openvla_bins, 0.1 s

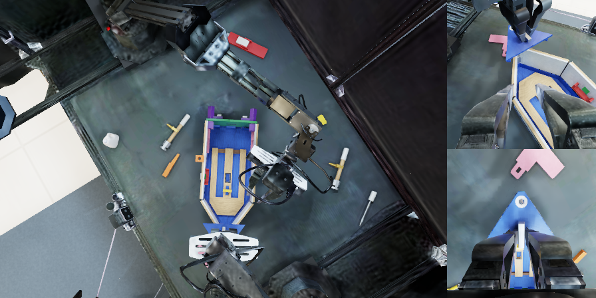R 0 218 709, -1 8 100, -100 -4 -1, 8. L 79 115 687, -51 73 46, -81 -58 3, 24. Camera 863, 0 -9 -100

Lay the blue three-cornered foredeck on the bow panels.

128 128 128 128 128 128 0 128 128 128 128 128 128 95
